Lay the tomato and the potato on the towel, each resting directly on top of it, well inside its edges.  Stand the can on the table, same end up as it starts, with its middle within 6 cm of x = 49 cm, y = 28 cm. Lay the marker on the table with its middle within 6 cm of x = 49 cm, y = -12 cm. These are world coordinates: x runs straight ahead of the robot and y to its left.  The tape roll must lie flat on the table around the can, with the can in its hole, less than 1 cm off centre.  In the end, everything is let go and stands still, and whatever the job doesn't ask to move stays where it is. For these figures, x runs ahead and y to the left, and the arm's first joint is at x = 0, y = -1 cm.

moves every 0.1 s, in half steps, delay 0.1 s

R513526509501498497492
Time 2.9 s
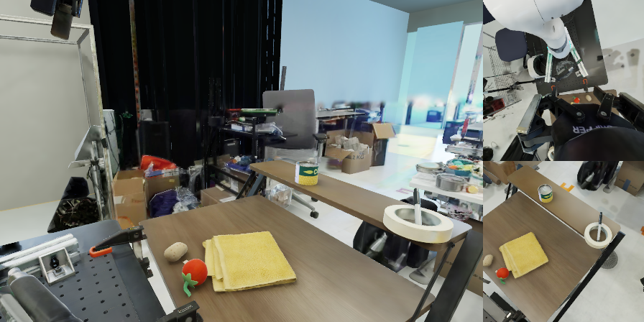C516 R439486351479595476462514591088e363411290

R525552519503496496492
R542590530504492494494
R550616537504488494500
R558630540503484492500
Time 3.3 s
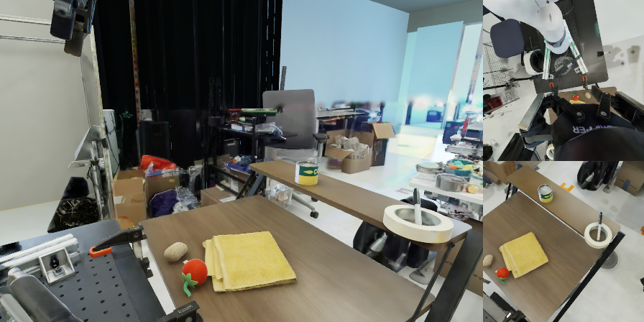C516 R443493354482596479461513591080e366410292

R561636541503484492500
R566636541502482490500
R567636540502482490500
R568636542502482490500
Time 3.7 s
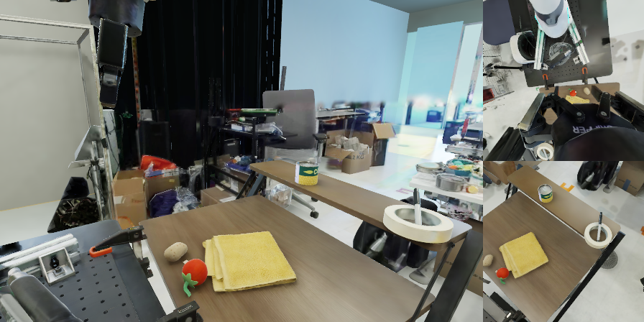C516 R451513361487597481457512589080e376406299

R568636542502482490500
R570636541502482490500
R570638541502482490500
R570640541502484490500
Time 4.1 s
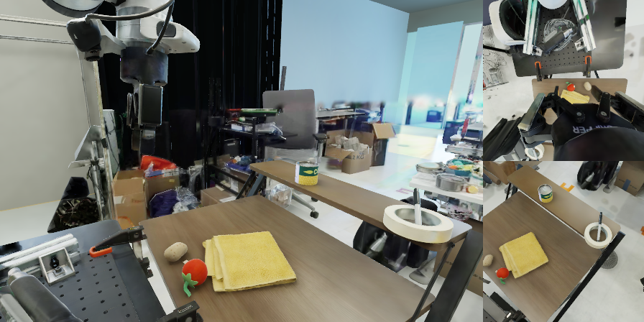C516 R461533368495598483450512586080e391404309

R567642540502486490500
R564646542502488490500
R563648544504488491500
R555638542504490491500
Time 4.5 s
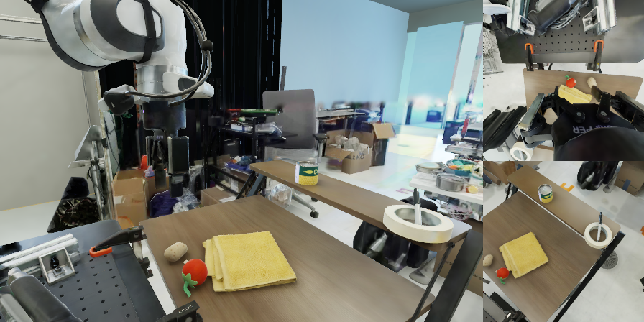C516 R469554373502599485444513581080e409407321

R549630534504492494500
R540606525502494495500
R532586519502496495500
R523552515
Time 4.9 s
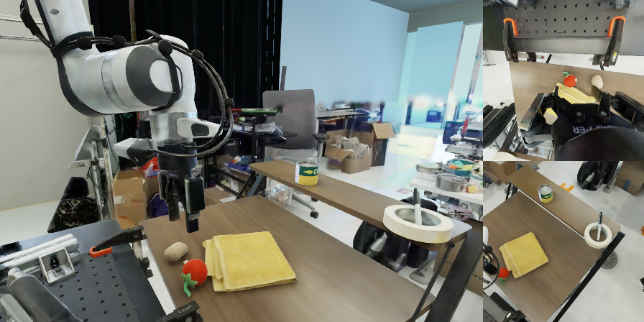C516 R473570376505599488440513579080e425414330

R518526513
R514508511
R515498508
R513496504
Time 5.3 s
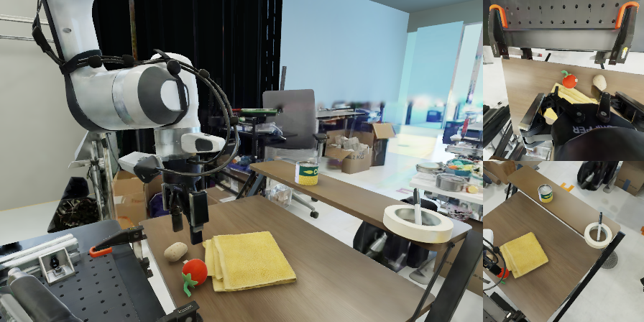C516 R475577378505599488439512579080e431418334

R513498503
R512498501
R510498502
R510498502
R510498502
R510498502
R510498502
R510498502
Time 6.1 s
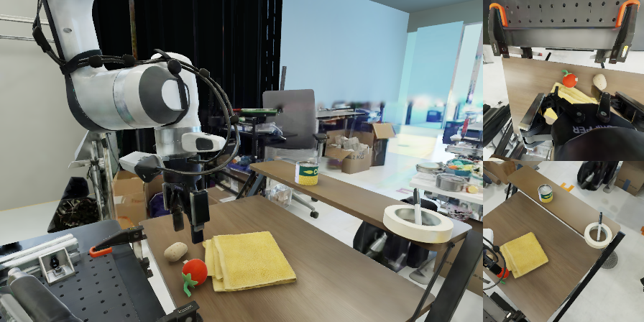C516 R475577378506599488439513578080e431418334

R505500502
hold
hold
hold
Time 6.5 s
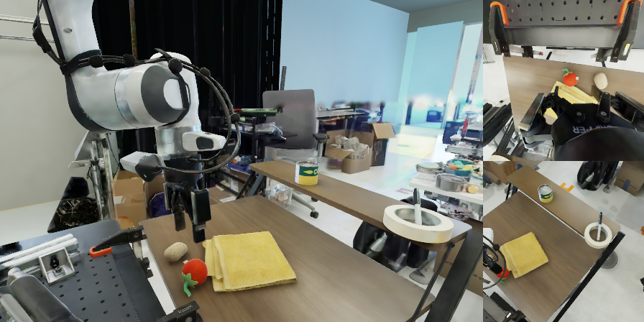C516 R476577378507599488440514579080e431418335

R508530494
R514554488
R514560488
R512568489
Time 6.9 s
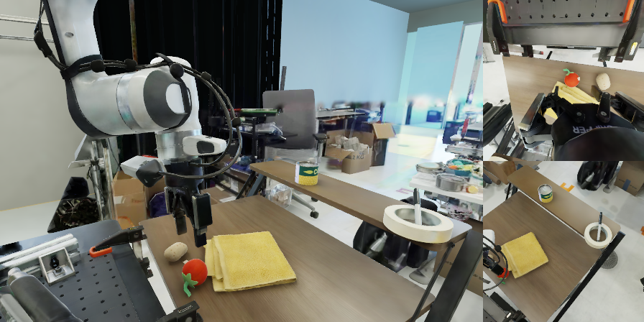C516 R477580377508599488440514578080e433420336

R511564495
R508556498
R507548501
R507538501
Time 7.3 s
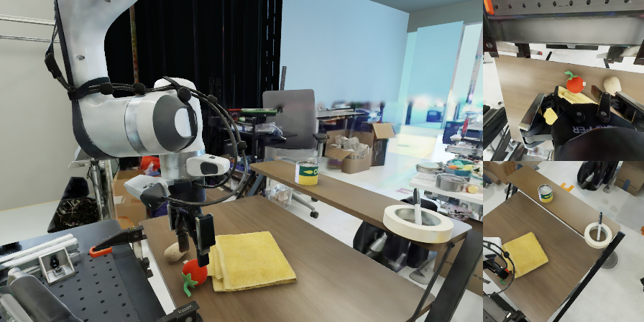C516 R478588375507599488440514579080e438425340

R508530503
R505526502
R505522502
R505522502
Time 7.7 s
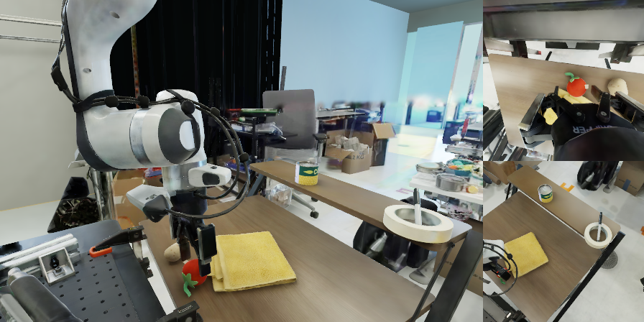C516 R478593375507599488440514578080e440429343

R504522500
R503518501
R503514501
R502508504
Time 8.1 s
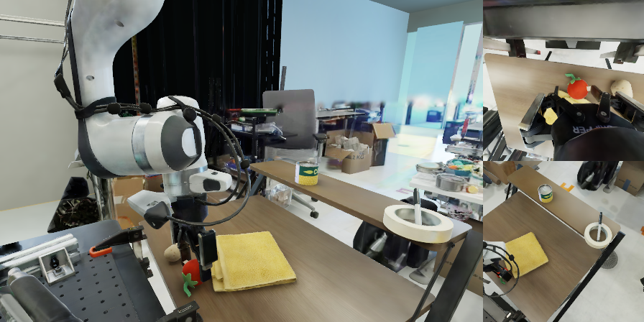C516 R479596374507599488440514578080e441431345

R502504504
R502502504
hold
hold
R501502502500500500460
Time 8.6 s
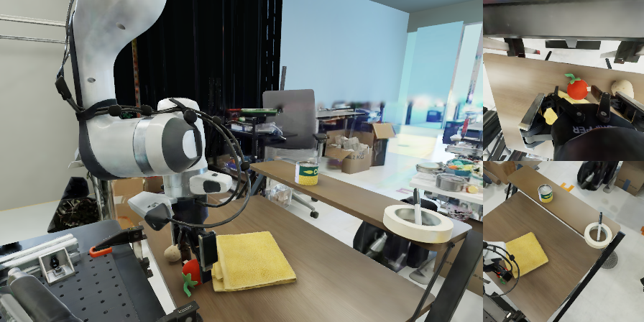C516 R479596375507599488440514578080e442432345

R501502502500500500460
R500500500500500500460
R500500500500500500460
R500500500500500500460
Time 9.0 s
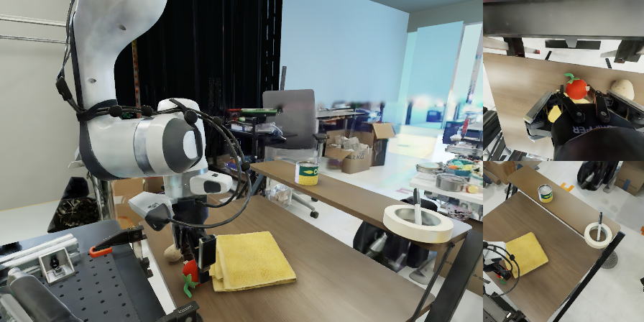C516 R479597375507599488440514578053e442432345

R500500500500500500460
R500500500500500500460
R500500500500500500460
R500500500500500500460
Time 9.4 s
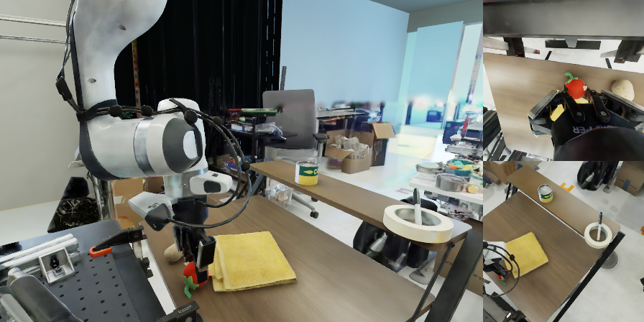C516 R479597375507599488440514578040e442432345

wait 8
R493472499
R487446500
R502410508504500503490
R516380514507500505490
R543392510506500508490
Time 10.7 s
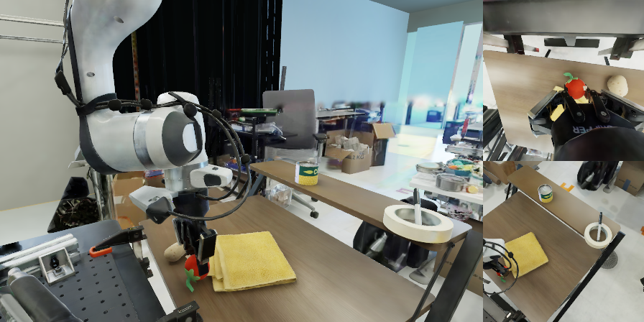C516 R480592378508599490440512579040e441429343

R563418504505498509490
R572448504503498510490
R549476504503496510490
R551490512503496510490
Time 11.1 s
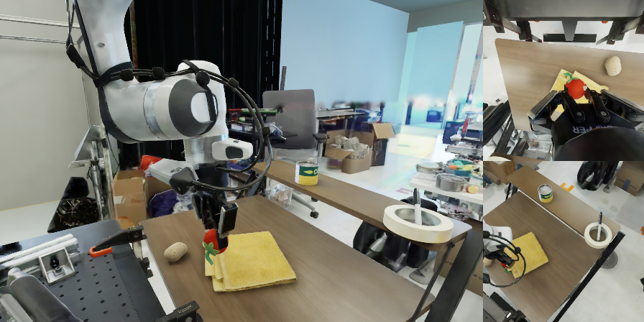C516 R491580380507600495441509580040e440424334

R556500518504496512490
R568504524505496513490
R556506521504496512490
R548522519504496512490
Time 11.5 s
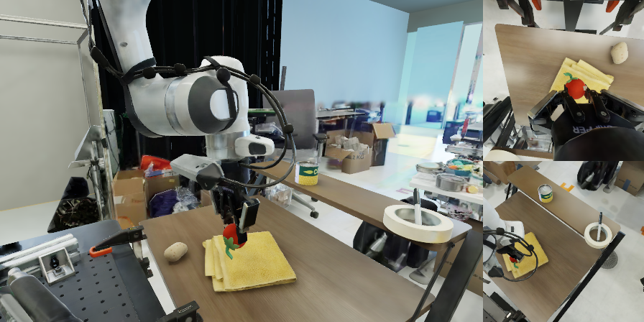C516 R501579383506600497440506580040e444426332

R535534516504496512490
R526538516504498512490
R523536515504498512490
R518528513504498512490
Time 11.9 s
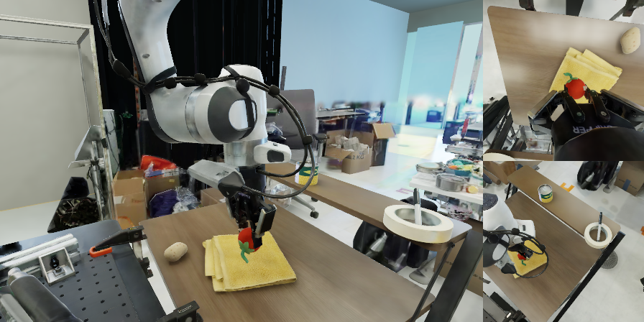C516 R507583384505600499440504580040e449432332

R510524511503496510490
R502520508501496511490
R496518506500496509490
R496516504500496509490
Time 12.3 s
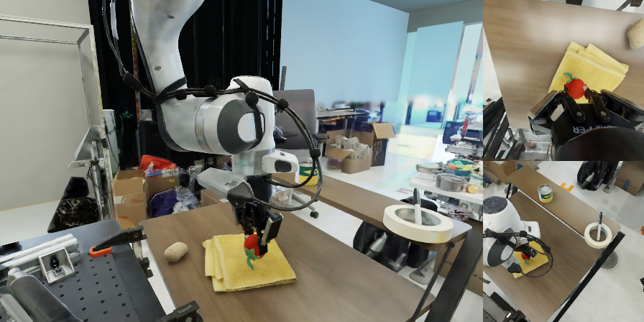C516 R510587385504600499440503580040e453436333

R496516504502496508490
R496516504502496508490
R497510504501496506490
R497504504501498506490
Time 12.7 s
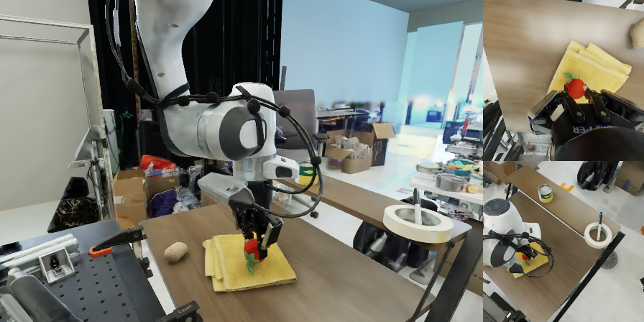C516 R510590386502600499440502580040e454438333

R496500502501498506490
R496498502501496506490
R496496500501496506490
R496496500501496506490
R496496500501498506490
R496496500501498506490
R494496501501498506490
R494496501501498506490
R494496501501498506490
R494496501501498506490
R494498501501498506490
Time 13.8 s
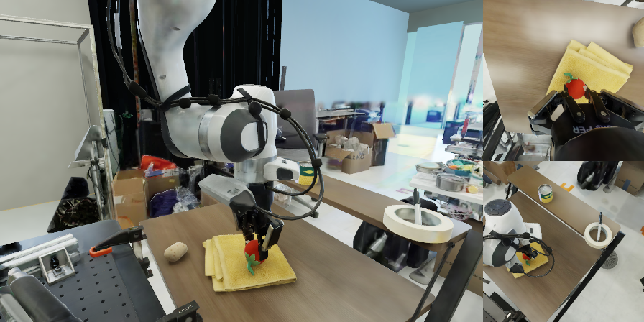C516 R510591386502600500440502580040e455439334

R494498501501496506490
R496498500
R496498500
R495498498
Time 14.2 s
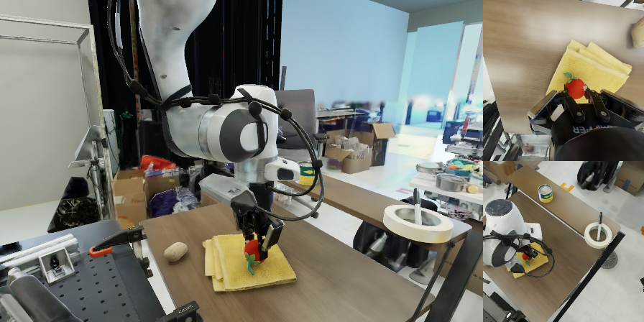C516 R510591386501600500440501580040e455439333

R495498498
R496498500
R494498501
R494498501
R494498501
R495498498
R495498498
R497498499
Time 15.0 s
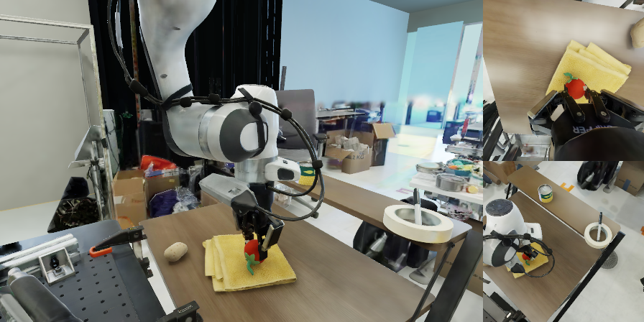C516 R510591386501600500439501579040e455439333

hold
hold
R496498500
R496498500499500503540
R497498499500500500540
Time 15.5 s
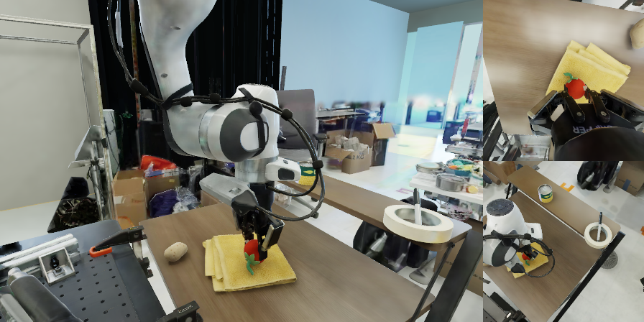C516 R510591386500600500439500579040e455439333

R497498499500500500540
R498498501500500500531
R498498501500500500523
R498498501500500500514
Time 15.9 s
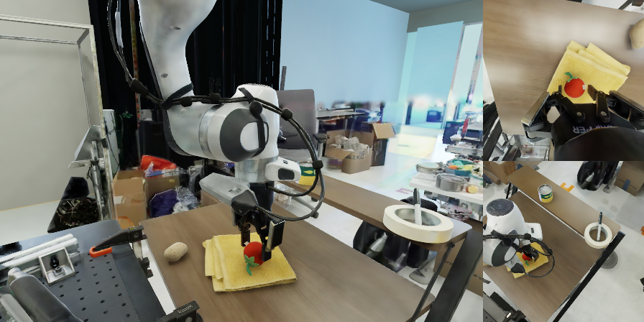C516 R510591386500600500439500579070e455438333

R494470496500500500506
R487444493
R481410494500498500500
R473382491
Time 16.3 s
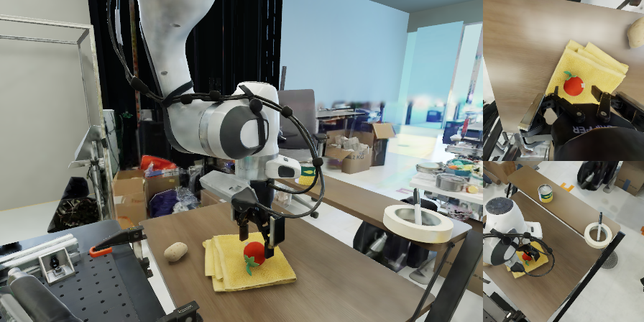C516 R510589387500600501439500579080e455438333

R442390496498492501500
R412408500496488502500
R383448503496486500500
R370478505497484499500
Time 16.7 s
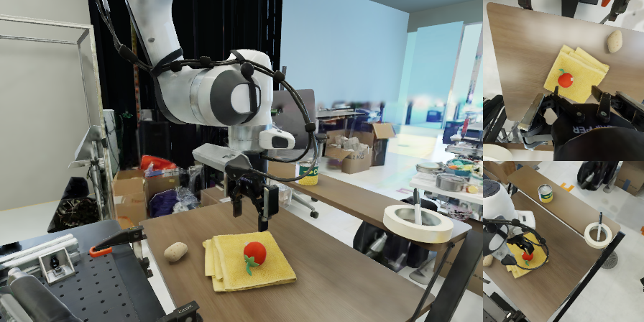C516 R507576389500600501437499578080e448429330

R369498506497486499500
R374504512501488497500
R378506515500488496500
R378504515501488493500
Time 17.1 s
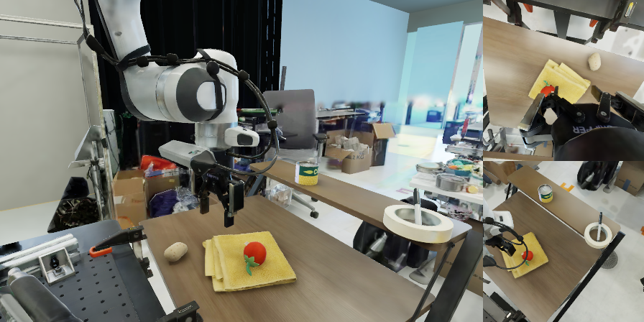C516 R486575393497600500429498571080e441424332

R390506513501490493500
R400508510501492493500
R429512502501494493500
R452518498503496492500
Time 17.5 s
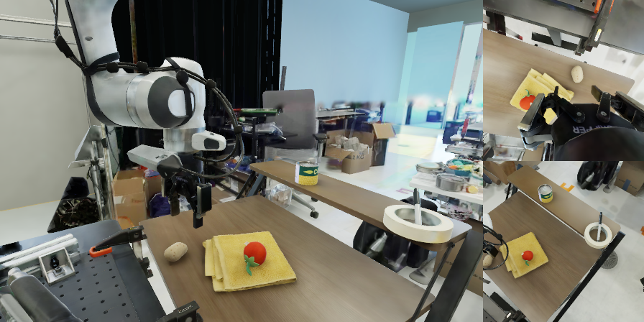C516 R469579397496600499425498566080e437423336

R478512493503498492500
R491506491503500492500
R497502495502502495500
R500500496502502495500
